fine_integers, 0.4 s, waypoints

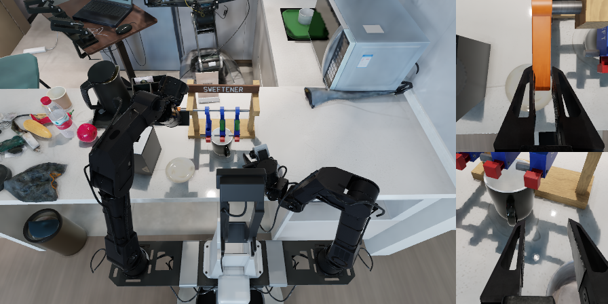R 311 -58 151, 90 32 -31, 34 -94 0, 34. L 387 190 240, 54 -2 -84, -2 -100 1, 14. Camera -172 32 904, 55 -2 -84, -1 -100 1
31118,-5751,15069,-23519,-4112,-17159,3385,38746,19041,23975,30016,-203,8807,1410

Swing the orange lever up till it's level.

31123,-5730,15067,-23522,-4104,-17168,3400,39149,20911,24358,29930,-8,9135,1032
